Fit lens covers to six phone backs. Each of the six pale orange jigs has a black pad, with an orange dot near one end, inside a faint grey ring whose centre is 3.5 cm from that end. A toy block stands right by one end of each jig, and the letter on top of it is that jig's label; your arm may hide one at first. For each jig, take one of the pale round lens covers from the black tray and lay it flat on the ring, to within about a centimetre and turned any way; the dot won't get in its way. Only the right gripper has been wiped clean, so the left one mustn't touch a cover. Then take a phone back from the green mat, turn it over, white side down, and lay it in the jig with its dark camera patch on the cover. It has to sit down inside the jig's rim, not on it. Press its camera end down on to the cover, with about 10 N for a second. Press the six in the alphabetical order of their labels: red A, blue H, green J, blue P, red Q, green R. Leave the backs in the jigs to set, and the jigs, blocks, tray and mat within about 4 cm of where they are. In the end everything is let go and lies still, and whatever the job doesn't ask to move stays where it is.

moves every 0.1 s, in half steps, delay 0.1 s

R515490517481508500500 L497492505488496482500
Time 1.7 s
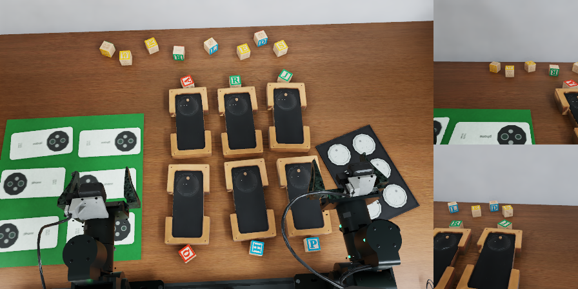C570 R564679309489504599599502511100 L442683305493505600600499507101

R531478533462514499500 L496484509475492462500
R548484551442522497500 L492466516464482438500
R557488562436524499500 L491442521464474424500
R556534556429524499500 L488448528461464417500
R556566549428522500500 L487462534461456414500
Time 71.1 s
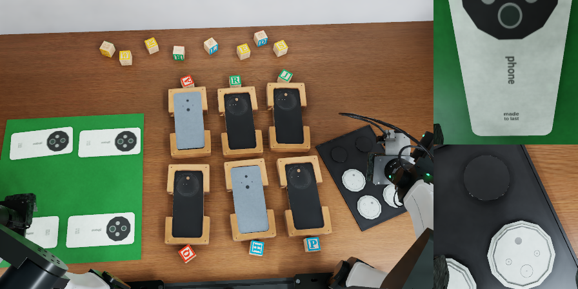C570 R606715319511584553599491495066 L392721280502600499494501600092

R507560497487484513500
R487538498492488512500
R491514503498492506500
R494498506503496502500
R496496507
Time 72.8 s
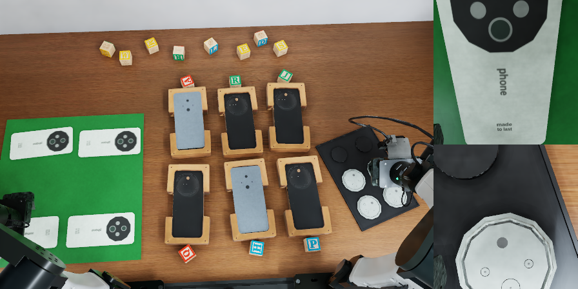C570 R608726318501589546600498503067 L390723281499600501494499600092

R493526488491500506500 L522548486494500494500
R495522489492500504500 L522540486494500494500
R497516491495500504500 L520530487494500494500
R499510494 L519522486496500495500
R497510493 L518518488
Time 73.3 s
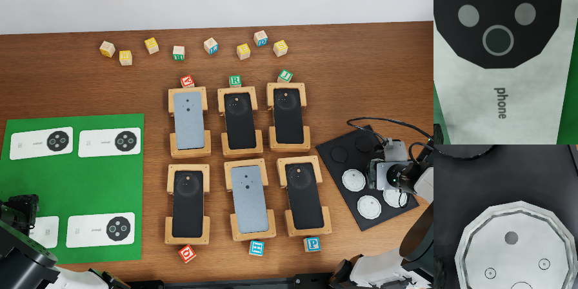C570 R608729317498590543600501503067 L390729281500600501494499600092

R497510493 L519516486
R498510492 L518514488496500495500
R498510492 L518514488496500495500
R498510492 L514510490
R498510492 L509508494
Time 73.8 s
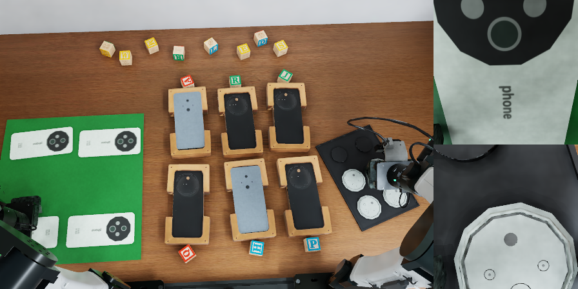C570 R608729317498590543600501503067 L391730281501600500494500600092

R498510492 L508506496
R498510492 L508506496
R498510492494502501475 L508506496498500499472
R498510492494502501475 L508506496498500499472
R494510491494502501488 L509506494497500498486
R494510491494502501491 L509506494498500496491
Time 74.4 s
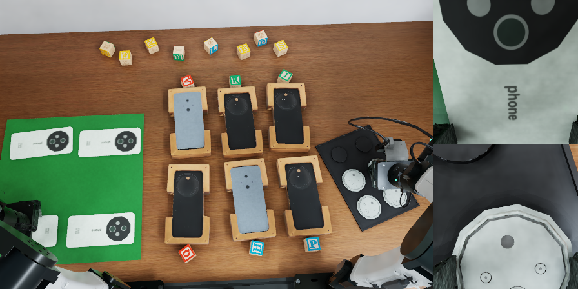C570 R608729318498590543600501503053 L391730280500600500494500600073

R494510491494500501491 L508506496499500497491
R495510489494502501491 L508506496499500497491
R495510489 L509506494
R497510491 L509506494
R503482499503502495490 L508506496
R509454508512502489490 L509506494
R505426511512502489490 L509482494
R499400512511502491490 L508458496
R469400544509502494490 L504432498
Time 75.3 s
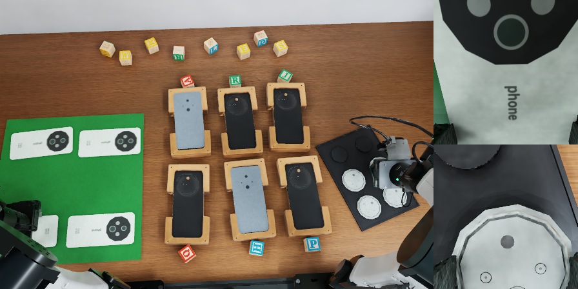C570 R608725317499590544600500503053 L392730280502600499494501600073

R441400581513504492490 L490410508504500505490
R408426602512508496490 L472398520508500513490
R398448603512514501490 L468396522510500514490
R396462604511520502490 L473426518510500514490
R399472606509522504490 L477450516508500513490
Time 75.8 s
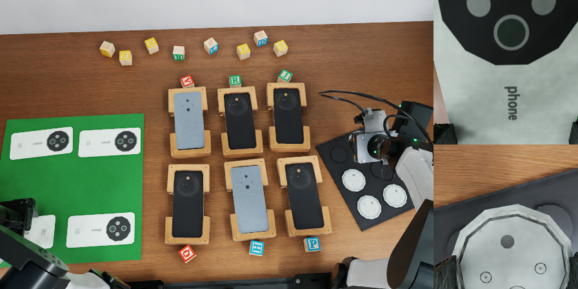C570 R590713333497588548600498509053 L394717278506600496494504600073

R397474605508522503490 L483466511508500510490
R398472607509522504490 L483470511506500509490
R397470612511522502490 L483470511506500509490
R396470611511522502490 L483470511506500509490
R404486597506520502490 L486474510506500509490
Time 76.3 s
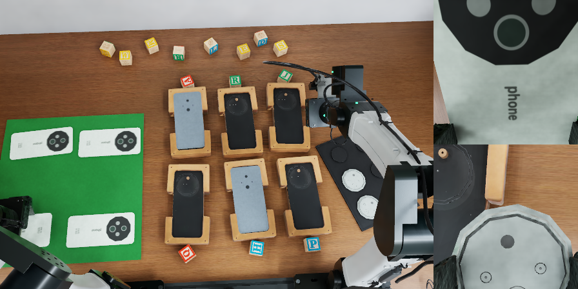C570 R564711355496587550600501507053 L393715279504600497494503600073

R413502584503520502490 L491482506504500505490
R450528551496518499490 L496492502
R480542523492516497490
R500524507495512497490
R504500508501510496490
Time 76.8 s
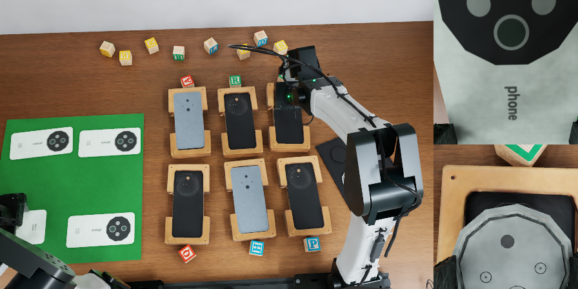C570 R550719366497589545600502501053 L392712280501600499494501600073

R501480513507508497490
R500476514507506497490
R499478512507506497490
R499478512507504497490
R499482509506504499490
